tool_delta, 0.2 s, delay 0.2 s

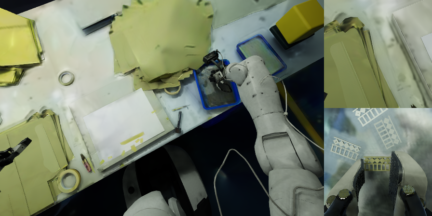R 277 687 309, -21 93 32, 84 0 55, 26. L -531 464 -29, -9 60 79, 99 0 12, 120. Camera 713, 0 98 18, 100 0 0

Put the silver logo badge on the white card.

R517485455502500496489
